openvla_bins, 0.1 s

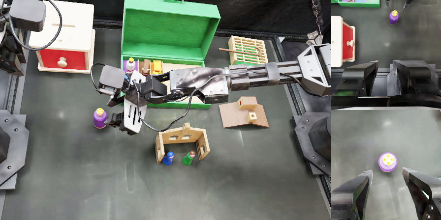R -140 9 699, -75 28 60, 7 -86 50, 47. L -287 -89 560, 19 44 88, 10 88 -46, 25. Camera 700, 19 -47 -86

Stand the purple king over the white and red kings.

126 129 129 128 128 128 227 128 128 128 128 128 128 114
